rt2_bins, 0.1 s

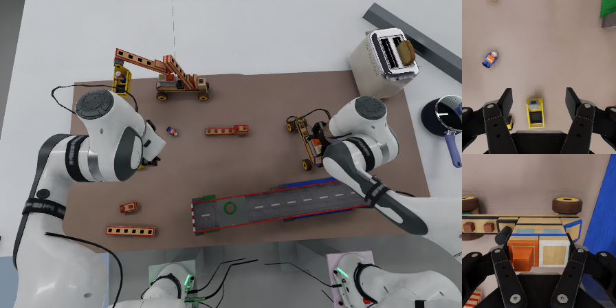R 524 -215 128, -1 -3 -100, -97 -23 2, 64. L 517 379 226, 0 0 -100, -100 -7 0, 68. Camera 324 140 934, 23 -2 -97, -5 -100 1

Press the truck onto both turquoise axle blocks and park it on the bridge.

0 128 128 129 128 127 128 185 128 128 128 128 128 128 56
